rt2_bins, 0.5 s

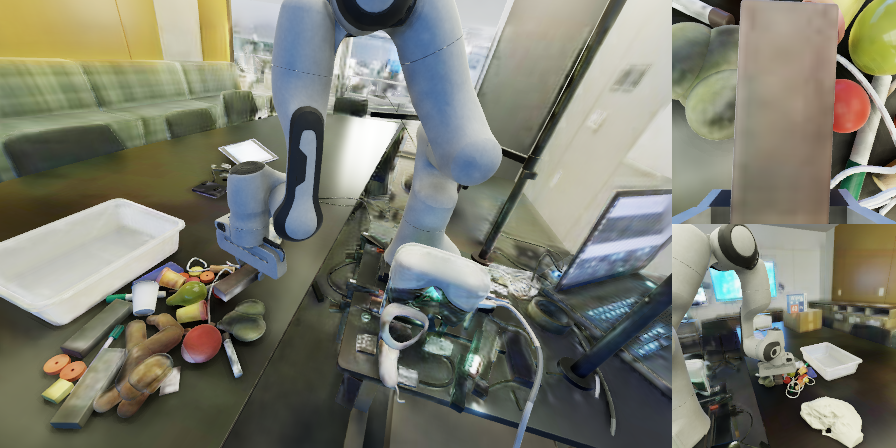R 388 180 81, -1 1 -100, 97 -25 -1, 43. Camera 99 640 587, 16 -83 -54, -95 -28 14

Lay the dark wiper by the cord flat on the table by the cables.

0 127 112 137 128 128 130 132
